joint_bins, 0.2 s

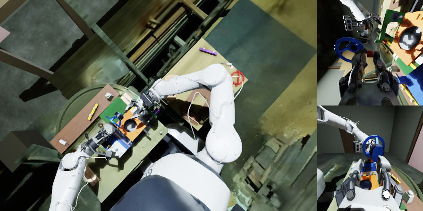R joints -13 -37 -26 -89 -45 -28 -66, 366 -76 324, 10 94 32, 99 -11 0, 41. L joints 10 -45 17 -84 101 21 50, 383 25 293, -9 -99 -13, -15 14 -98, 17. Camera 231 -151 1132, 7 -8 -99, -73 -68 0

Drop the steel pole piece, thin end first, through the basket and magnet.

130 137 124 119 122 130 135 80 124 134 130 115 128 117 115 0
